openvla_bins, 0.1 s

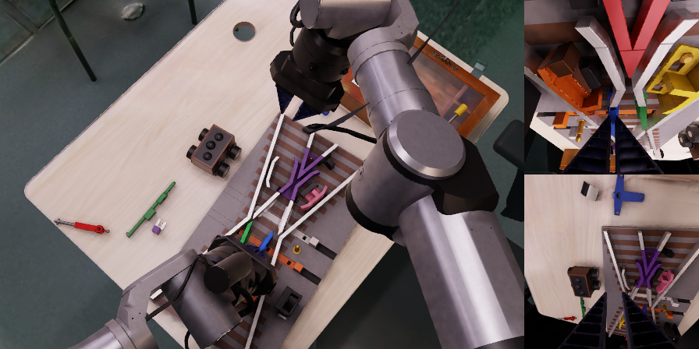R 49 -107 961, -22 34 92, 84 55 0, 22. L -7 140 1001, 26 -3 97, -81 -56 20, 7. Camera 1024, 0 -34 -94

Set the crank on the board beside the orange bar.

128 128 128 128 128 128 53 128 128 128 128 128 128 8
